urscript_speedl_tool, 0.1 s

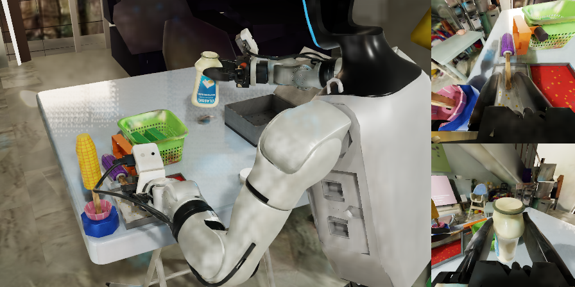R -16 387 1027, -99 3 12, 12 0 99, 44. L -159 539 789, -50 44 75, 86 14 49, 19. Camera 571, 0 48 87, 100 0 0

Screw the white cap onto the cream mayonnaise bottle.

speedl(in_tool([0.000, 0.000, 0.000, 0.00, 0.00, 0.00]), a=5) # right
rq_move(255) # right
speedl(in_tool([0.059, 0.063, -0.062, -0.33, -0.26, 0.16]), a=5) # left
rq_move(192) # left
